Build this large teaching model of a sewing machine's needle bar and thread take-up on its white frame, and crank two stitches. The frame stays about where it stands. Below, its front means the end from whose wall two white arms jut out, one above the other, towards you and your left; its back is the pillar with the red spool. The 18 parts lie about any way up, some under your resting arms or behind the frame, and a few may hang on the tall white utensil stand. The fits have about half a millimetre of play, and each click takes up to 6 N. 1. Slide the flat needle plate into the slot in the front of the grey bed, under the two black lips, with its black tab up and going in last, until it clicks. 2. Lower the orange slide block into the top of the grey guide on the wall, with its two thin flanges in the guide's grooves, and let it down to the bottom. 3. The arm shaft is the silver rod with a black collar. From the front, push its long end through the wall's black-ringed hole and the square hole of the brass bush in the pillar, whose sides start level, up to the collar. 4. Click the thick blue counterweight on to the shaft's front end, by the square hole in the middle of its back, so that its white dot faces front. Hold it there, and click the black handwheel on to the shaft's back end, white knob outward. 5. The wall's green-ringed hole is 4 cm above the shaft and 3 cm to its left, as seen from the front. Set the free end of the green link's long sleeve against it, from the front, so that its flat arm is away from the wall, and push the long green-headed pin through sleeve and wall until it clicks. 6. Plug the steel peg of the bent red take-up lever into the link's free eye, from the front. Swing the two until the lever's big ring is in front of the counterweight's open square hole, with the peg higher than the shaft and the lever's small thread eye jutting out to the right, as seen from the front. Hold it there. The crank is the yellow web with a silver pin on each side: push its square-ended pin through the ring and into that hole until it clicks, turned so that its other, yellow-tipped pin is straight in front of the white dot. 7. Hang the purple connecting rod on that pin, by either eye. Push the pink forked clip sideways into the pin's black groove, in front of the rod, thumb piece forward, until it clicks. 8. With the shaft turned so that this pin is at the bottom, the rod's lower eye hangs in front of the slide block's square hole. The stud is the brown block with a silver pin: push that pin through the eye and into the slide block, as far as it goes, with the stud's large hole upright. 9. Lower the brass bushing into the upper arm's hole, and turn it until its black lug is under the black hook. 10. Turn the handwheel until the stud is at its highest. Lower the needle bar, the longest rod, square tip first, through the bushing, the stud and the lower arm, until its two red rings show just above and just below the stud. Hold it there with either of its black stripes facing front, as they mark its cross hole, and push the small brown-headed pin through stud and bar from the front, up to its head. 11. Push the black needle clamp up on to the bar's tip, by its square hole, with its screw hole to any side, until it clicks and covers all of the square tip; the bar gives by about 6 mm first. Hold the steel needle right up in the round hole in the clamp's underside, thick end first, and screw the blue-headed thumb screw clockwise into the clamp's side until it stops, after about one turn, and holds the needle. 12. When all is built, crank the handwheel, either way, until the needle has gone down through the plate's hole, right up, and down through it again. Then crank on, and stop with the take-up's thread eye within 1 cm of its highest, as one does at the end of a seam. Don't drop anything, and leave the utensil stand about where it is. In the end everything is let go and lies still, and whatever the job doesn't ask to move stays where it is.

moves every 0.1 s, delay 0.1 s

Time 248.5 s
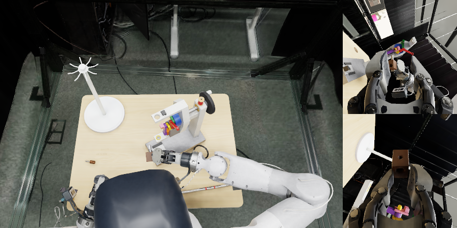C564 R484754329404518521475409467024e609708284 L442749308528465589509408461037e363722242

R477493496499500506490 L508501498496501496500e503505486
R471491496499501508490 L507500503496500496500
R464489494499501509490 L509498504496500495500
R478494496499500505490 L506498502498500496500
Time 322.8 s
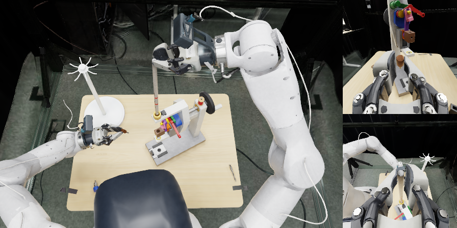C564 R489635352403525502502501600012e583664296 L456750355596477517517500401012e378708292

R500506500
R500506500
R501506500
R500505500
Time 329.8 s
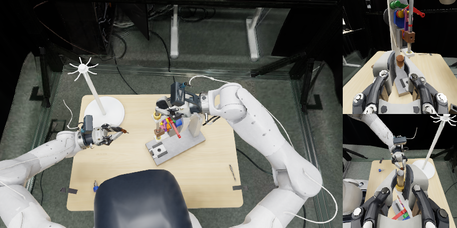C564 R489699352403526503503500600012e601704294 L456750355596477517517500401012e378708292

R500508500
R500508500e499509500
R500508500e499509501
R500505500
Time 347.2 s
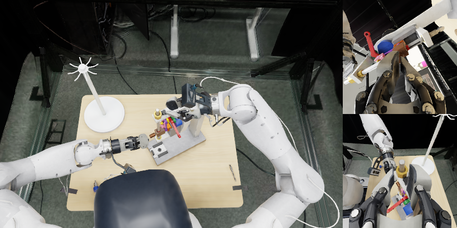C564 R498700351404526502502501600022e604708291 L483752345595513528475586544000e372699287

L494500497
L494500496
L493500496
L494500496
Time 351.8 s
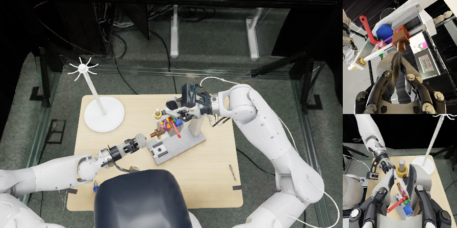C564 R498700351404526502502501600022e604708291 L480750346587499550475586545000e370704283

L494502495
L495502496
L495501496
L495501496
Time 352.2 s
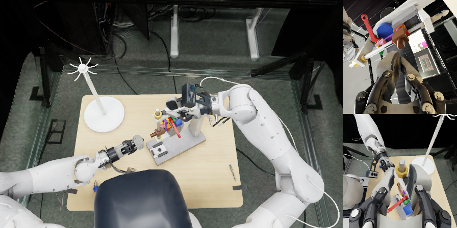C564 R498700351404526502502501600022e604708291 L478750345587499550475586545000e369704282

L496501497
L499501498
L500501498
hold
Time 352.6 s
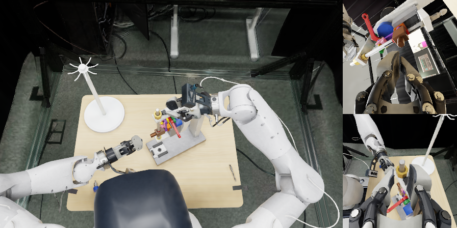C564 R498700351404526502502501600022e605708290 L477750344587500550475586544000e368703281

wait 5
R502504496499503498500 L498501501495502498500
R505508491497506497500 L495500502491503496500
R512516479494512492500 L491499506486503493500
R518523470492517488500 L491499507481504491500
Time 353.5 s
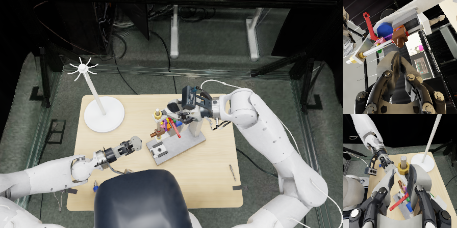C564 R500702349405530509511504599022e607707287 L476751344588501547480591536000e368703280

R516531464491518485513 L490499507480504491500
R512539463490518485513 L490498507481504492500
R503546466491515486514 L491499506481505492500
R497550471492511488508 L491498506481505491500e499504498
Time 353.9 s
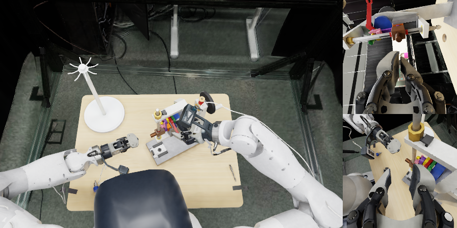C564 R505716338418550528539513591034e615707273 L472751346591503540494600507000e368701280

R490552475493507490500e498512501 L492499506480504491500e500506498
R487553479494505491500e495516508 L491498507480504490500
R482552480495503494500 L492498507480504490500
R481553482495502495500 L492499507480504491500
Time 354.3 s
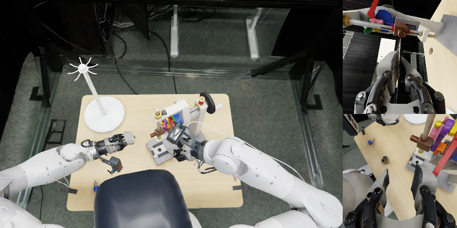C564 R502737330430563533552514584040e615710273 L469750348594501533507597476000e368702280

R479554483496500496500 L493499506480505491500
R477553485497499496500 L492499506480505491500
R477554485497498497500 L492499506480504491500
R476554486497497498500e482531514 L492499506480504491500
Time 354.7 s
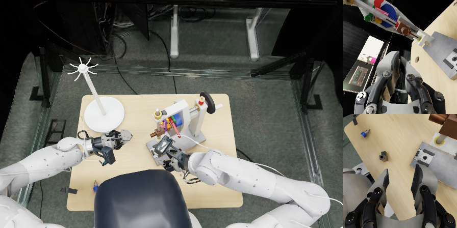C564 R494757326434568532554513583040e610717280 L466750349596498526516583447000e369704282

R477554487498497498500e481534510 L493499506480505491500
R475553487499496499500 L493499507480504490500e505512503
R475552486501495501500 L492499507480504490500e505513502
R476553485501494501500 L491499506480504490500
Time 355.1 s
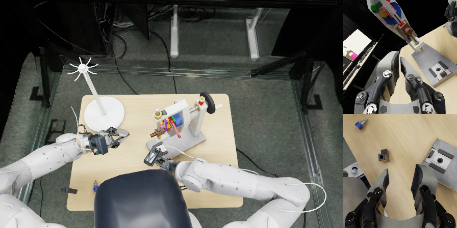C564 R484777322433568530550511586040e603729285 L463750351598492521521560423000e371707284

R478552481503494502500 L492499507480504491500
R479549481505493504500e486529492 L492500506480504491500
R489534472507494507500e499522481 L492500506480504491500
R498519469509496510500 L491501506479504491500
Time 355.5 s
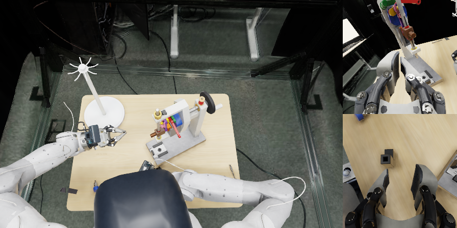C564 R475795316427562529541506591040e597738284 L460750353597485518521531407000e373710286

R499507476507498509500 L490500507479505491500
R496501486504500506500 L490501507479505491500
R497498496503501503500 L494501505488502495500e503510500
R499500497 L498502502497500499500e500507497
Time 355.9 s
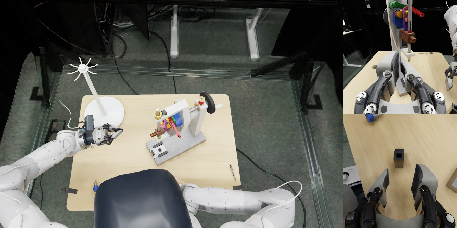C564 R473797309420550534539500592040e599742278 L456750355596479516516499401000e376712288

L499498502
L499498501
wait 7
R496502502
R493504503
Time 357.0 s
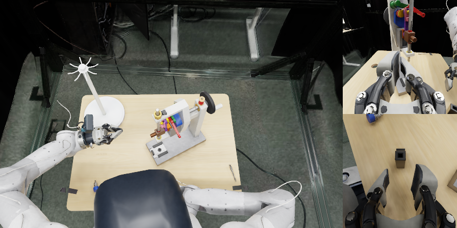C564 R473797309420550534539500592040e599742278 L456750356596478517517499401000e376713287

R489508505
R487509506
R490507505
R492506505
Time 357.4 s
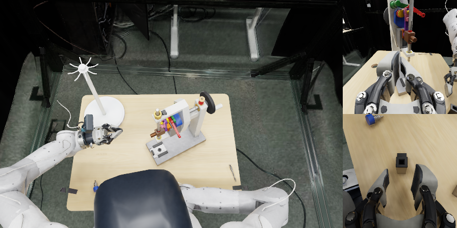C564 R468799310420549534539500592040e595745280 L456750356596478517517499401000e376713287

R493506505
R493506505
R497504504
R497503503
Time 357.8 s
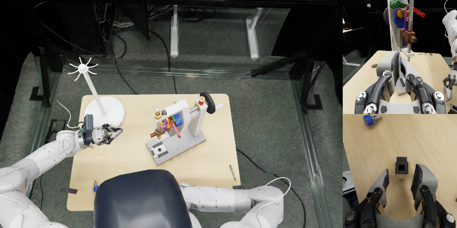C564 R466801312420550534539500592040e592747281 L456750356596478517517499401000e376713287

R496503503
R495504503
R495504504
R496503504
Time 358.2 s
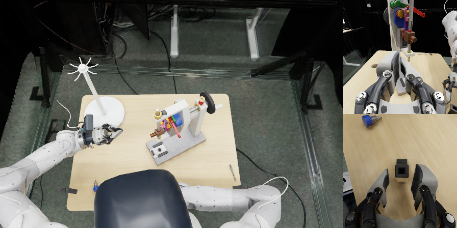C564 R464802312420550534539500592040e590748282 L456750356596478517517499401000e376713287

R498502503
R500501502
R501501501499501500460
R501500501499501500460
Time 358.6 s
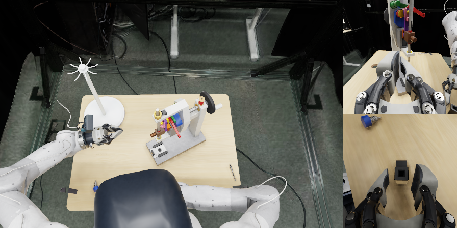C564 R463803313420550534539500592034e589748282 L456750356596478517517499401000e376713287

R500500501500500500473
R500500501500500500478
R501500502500500500478
R501500502500500500478
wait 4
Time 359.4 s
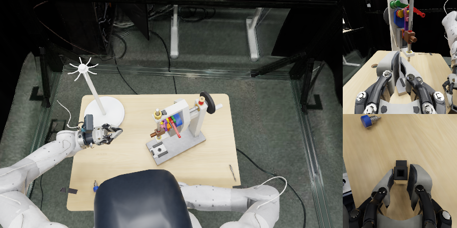C564 R463803313420550534540501592023e590748282 L456750356596478517517499401000e375713287

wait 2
R500495500 L503504495501500502500
R500491500 L506508489501501504500
R500482500 L511515475501502510514
R502477499501499501490 L515522464502502515509
R514481495503495502490 L514522453503503518526
